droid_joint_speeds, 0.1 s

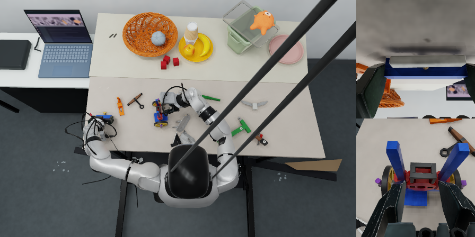R joints -81 -14 43 39 19 28 67, 318 103 102, -10 72 -69, 99 14 0, 36. L joints -65 89 -98 36 80 -10 27, 301 398 12, 64 0 -77, -1 100 0, 76. Camera -37 39 1046, 31 0 -95, 1 -100 1

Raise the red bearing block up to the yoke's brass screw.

[-0.02, 0.08, 0.01, 0.11, -0.02, -0.05, -0.03, 0.56, 0.00, 0.00, 0.00, 0.00, 0.00, 0.00, 0.00, 0.57]
